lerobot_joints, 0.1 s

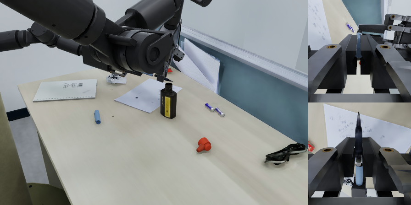R joints -40 98 75 -56 26 92 73, 547 -54 97, 12 38 -92, -77 -55 -32, 8. L joints -81 -96 125 -102 -33 28 -34, 496 14 102, 61 -76 -20, -6 -29 95, 3. Camera 64 -815 511, 44 75 -50, 86 -51 0
{"right_j1.pos": -39.6, "right_j2.pos": 97.8, "right_j3.pos": 74.9, "right_j4.pos": -56.0, "right_j5.pos": 26.0, "right_j6.pos": 92.4, "right_j7.pos": 72.6, "right_grip.pos": 11, "left_j1.pos": -81.5, "left_j2.pos": -96.3, "left_j3.pos": 124.6, "left_j4.pos": -102.5, "left_j5.pos": -32.5, "left_j6.pos": 27.6, "left_j7.pos": -33.9, "left_grip.pos": 4}

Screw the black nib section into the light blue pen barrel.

{"right_j1.pos": -39.6, "right_j2.pos": 97.8, "right_j3.pos": 74.9, "right_j4.pos": -56.0, "right_j5.pos": 26.0, "right_j6.pos": 92.4, "right_j7.pos": 72.6, "right_grip.pos": 0, "left_j1.pos": -82.9, "left_j2.pos": -97.0, "left_j3.pos": 125.6, "left_j4.pos": -99.9, "left_j5.pos": -31.7, "left_j6.pos": 25.9, "left_j7.pos": -36.7, "left_grip.pos": 0}
